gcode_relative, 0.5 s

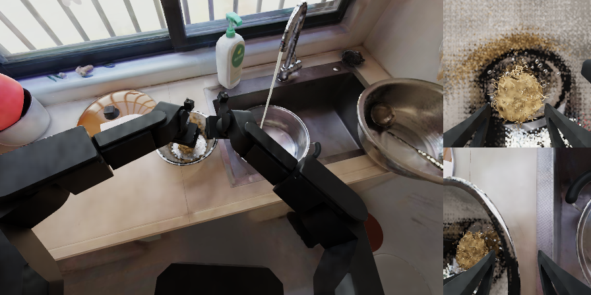R 612 22 244, 33 47 -82, 27 -88 -40, 49. L 570 114 239, 9 -2 -100, -26 -97 0, 63. Camera 247 -35 811, 47 4 -88, 4 -100 -2

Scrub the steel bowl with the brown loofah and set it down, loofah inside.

T1 G91 G1 X-22.4 Y-35.0 Z51.9 A0.0 B-0.1 C-0.1 S49.8
T2 G91 G1 X-20.4 Y18.7 Z87.1 A0.0 B0.0 C-0.3 S64.2
